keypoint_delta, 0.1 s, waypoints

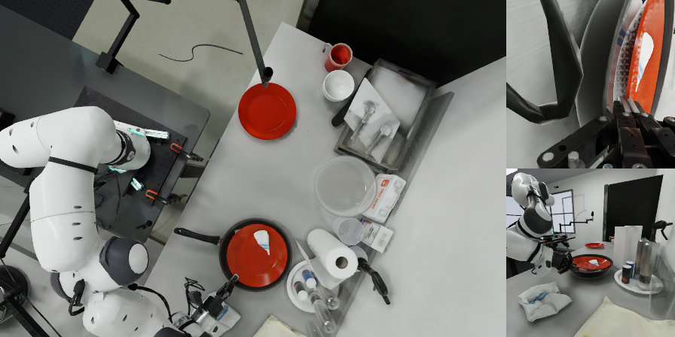R -77 1012 -422, 59 55 59, 39 -83 39, 1. Camera 1080, 0 100 4, 100 0 0

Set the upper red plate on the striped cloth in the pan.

R500500500495511495505489505
